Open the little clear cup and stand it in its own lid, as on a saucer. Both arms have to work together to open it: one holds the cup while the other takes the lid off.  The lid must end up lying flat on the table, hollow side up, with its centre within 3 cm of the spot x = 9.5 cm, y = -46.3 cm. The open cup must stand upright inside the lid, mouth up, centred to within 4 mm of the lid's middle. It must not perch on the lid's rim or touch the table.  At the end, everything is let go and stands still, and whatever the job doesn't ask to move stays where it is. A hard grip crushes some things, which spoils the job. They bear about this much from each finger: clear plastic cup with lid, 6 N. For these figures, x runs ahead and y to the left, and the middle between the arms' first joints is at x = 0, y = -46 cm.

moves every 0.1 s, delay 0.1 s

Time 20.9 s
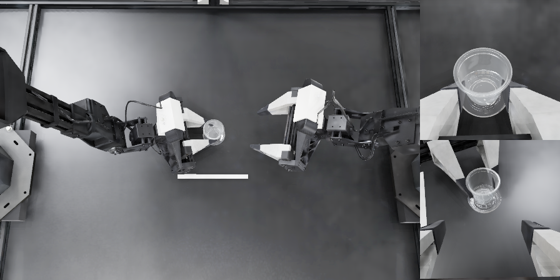C574 R524682309416550518521500598064 L503700313587546518521500402031

R502502500 L501498500
L501498500
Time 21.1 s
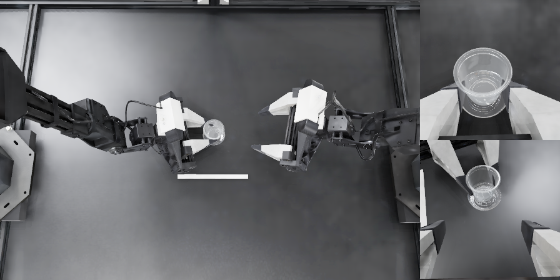C574 R524682309416551518521500598064 L503700313587546518521500402031

L501498500
hold
L501498500
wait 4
L500501501
L500502501
L501502500
L500504500
L499504501
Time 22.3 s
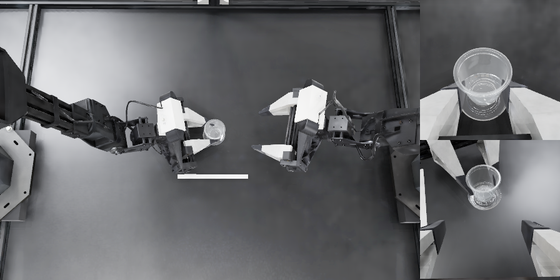C574 R524682309416551518521501598064 L504699313587546518520500402031

L499505501
L498505500
L499505500
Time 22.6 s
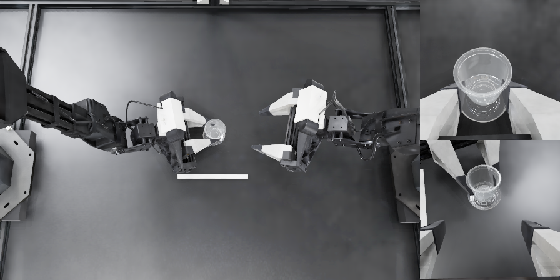C574 R524682309416551518521501598064 L504699313587545518520500402031

L499503500
L499503500
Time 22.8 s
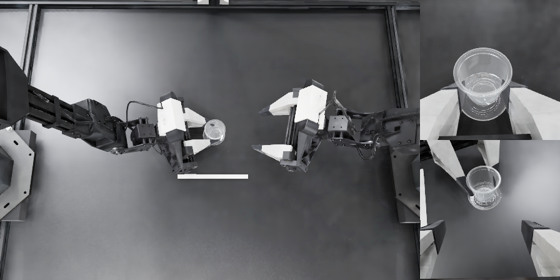C574 R524682309416551518521501598064 L504700313587546518520500402031

hold
hold
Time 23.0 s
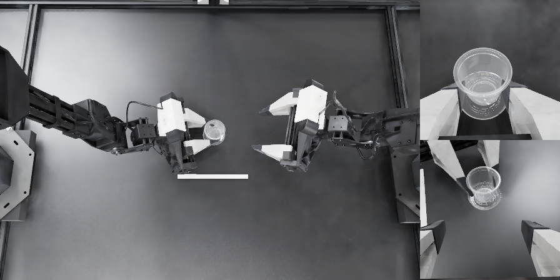C574 R524683309416551518521501598064 L504700313587546518520500402031

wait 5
L500500500500500501524
L500500500500501501524
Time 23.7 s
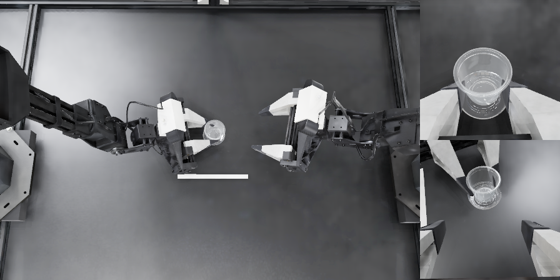C574 R524683309416551518521501598064 L504700313587546518520500402036

L500500500500501500514
hold
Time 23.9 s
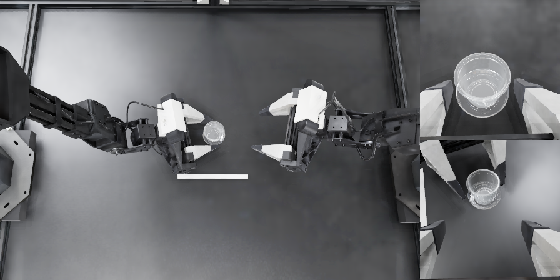C574 R524683309416551518521501598064 L504701312587547518520501402054

hold
hold
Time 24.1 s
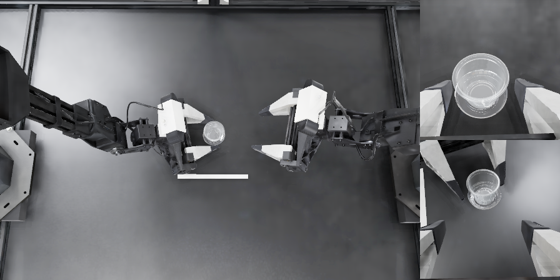C574 R524683309416551518521501598064 L504701312587546518519501402054

hold
L491494499
L482488498
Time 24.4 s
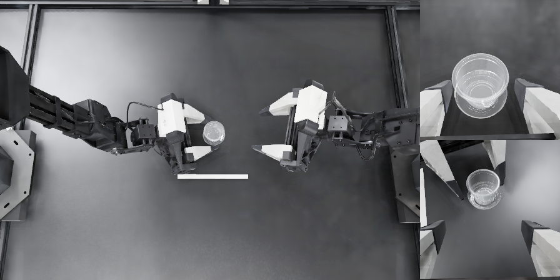C574 R524683309416551518521501598064 L503701312587546517519501402054

L472480496
L467473495
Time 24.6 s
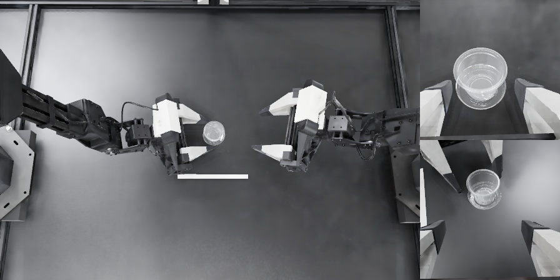C574 R524683309416551518521501598064 L500699312587546517519501402054

L466470495
L466470495
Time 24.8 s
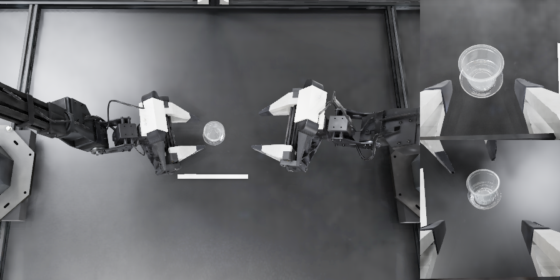C574 R524683309416551518521501598064 L495693311587546517519501402054

L471473495
L475478496
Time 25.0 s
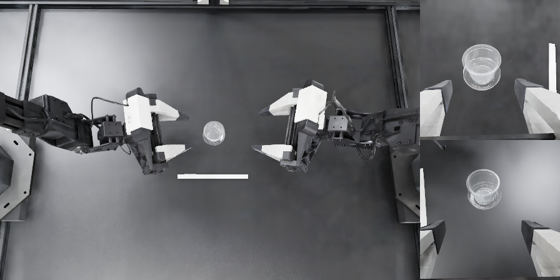C574 R524683309416551518521501598064 L490688310588545517519501402054

L484489497
L491497499
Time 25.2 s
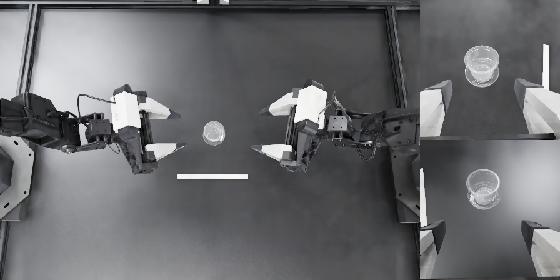C574 R524683309416551518521501598064 L487683309588545517519501402054

L494503500
L496504499
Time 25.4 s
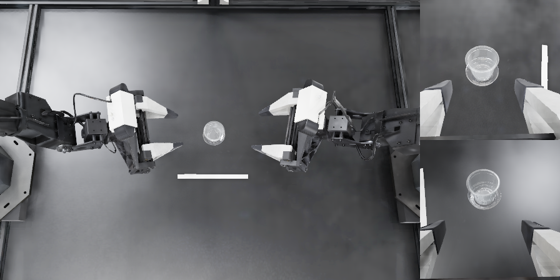C574 R524683309416551518521501598064 L486683309588545517519501402054

L496503500
L496503500
